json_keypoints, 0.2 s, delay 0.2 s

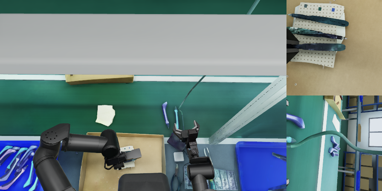R 462 -233 125, 95 13 -27, 14 -99 2, 107. L 234 135 49, 0 0 -100, -96 -27 0, 7. Camera 67 -5 1356, 41 1 -91, 1 -100 0
{"right": {"points": [347.8, -248.8, 157.1, 453.0, -170.2, 123.3, 471.3, -295.5, 126.0]}, "left": {"points": [234.1, 135.4, 169.3, 221.2, 131.3, 49.3, 247.3, 138.5, 49.3]}}

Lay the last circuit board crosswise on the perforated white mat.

{"left": {"points": [234.0, 136.7, 160.8, 224.2, 135.7, 40.8, 244.1, 138.3, 40.8]}}
